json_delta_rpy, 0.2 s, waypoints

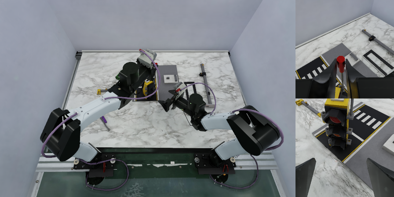R 318 -62 111, 70 71 -13, 71 -70 2, 85. L 392 -2 282, 80 -59 -2, -59 -80 0, 13. Camera -108 40 840, 49 -1 -87, -1 -100 0

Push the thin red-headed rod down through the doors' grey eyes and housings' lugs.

{"right": {"position": {"x": -0.1, "y": 0.0, "z": -0.1}, "grip": 1.00}, "left": {"position": {"x": 4.3, "y": 6.1, "z": -4.8}, "rotation": {"roll": 0.3, "pitch": 0.3, "yaw": 0.6}, "grip": 0.00}}
